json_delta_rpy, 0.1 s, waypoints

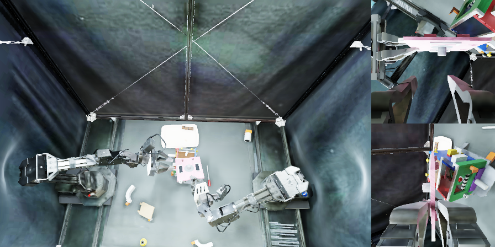R 10 -34 236, 82 29 -50, -50 -8 -86, 6. L 64 63 273, 0 -96 -29, 85 15 -50, 43. Camera -212 12 1254, 44 -1 -90, 2 -100 2

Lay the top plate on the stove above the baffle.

{"right": {"position": {"x": -4.4, "y": 2.8, "z": 4.9}, "rotation": {"roll": 0.1, "pitch": -0.1, "yaw": 1.6}, "grip": 0.00}, "left": {"position": {"x": -1.5, "y": 1.0, "z": -3.6}, "rotation": {"roll": -0.3, "pitch": -0.2, "yaw": -0.2}, "grip": 0.68}}
